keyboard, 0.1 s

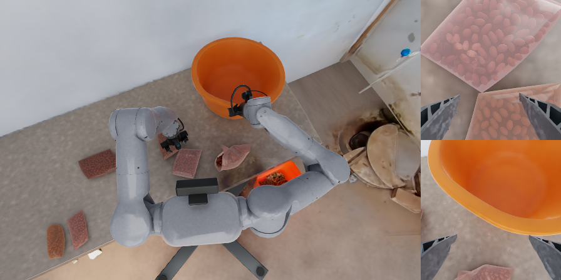R 124 912 491, -13 85 51, 97 2 22, 82. L -186 1152 397, 9 99 -14, -86 0 -51, 71. Camera 1209, -1 94 35, 100 1 0

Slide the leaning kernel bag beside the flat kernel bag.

L> d6 s10 x1
